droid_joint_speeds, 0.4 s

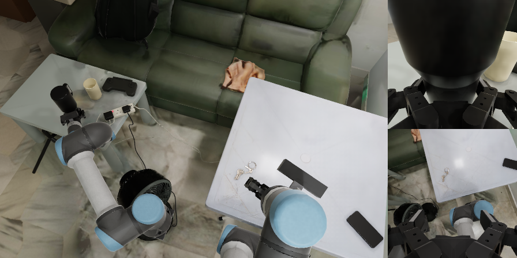R joints -181 -132 63 -43 -90 17, 44 -117 945, 37 0 -93, -27 -96 -11, 85. L joints -127 -1 64 -220 -99 4, 441 1003 114, 67 63 -38, 69 -73 0, 72. Camera -197 -6 1645, 45 16 -88, 34 -94 0

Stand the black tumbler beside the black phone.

[0.00, 0.00, 0.00, 0.00, 0.00, 0.00, 0.00, 0.00, 0.00, 0.00, 0.00, 0.00, 0.00, 0.44]
